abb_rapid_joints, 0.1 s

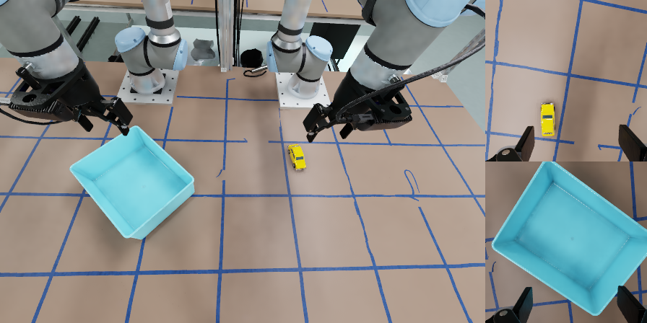R joints 85 -92 99 -98 -89 2, 494 -277 287, 3 1 -100, -13 -99 -2, 88. L joints -88 -92 -92 -86 87 -8, 518 249 311, 3 -5 -100, 17 -98 6, 88. Camera 814 19 706, -50 6 -87, 2 100 6
T_ROB_R: MoveAbsJ [84.6,-92.4,99.2,-98.1,-88.8,2.1], vmax, fine, tool0;
T_ROB_R: g_MoveTo 87.6;
T_ROB_L: MoveAbsJ [-87.5,-91.8,-92.1,-85.7,86.9,-7.9], vmax, fine, tool0;
T_ROB_L: g_MoveTo 87.6;

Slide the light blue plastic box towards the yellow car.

T_ROB_R: MoveAbsJ [73.5,-95.2,114.8,-110.4,-87.0,9.9], vmax, fine, tool0;
